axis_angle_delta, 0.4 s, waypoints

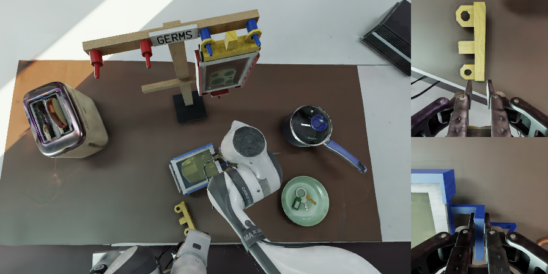R 508 -89 56, -3 4 -100, 39 -92 -4, 12. L 204 37 80, 0 1 -100, 42 -91 -1, 24. Camera 470 4 763, 15 -2 -99, 0 -100 2

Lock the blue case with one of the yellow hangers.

right position: -0.2 0.0 0.2; rotation: 0.80 -0.57 -0.16 0.6; gripper: 0.0
left gripper: 2.4
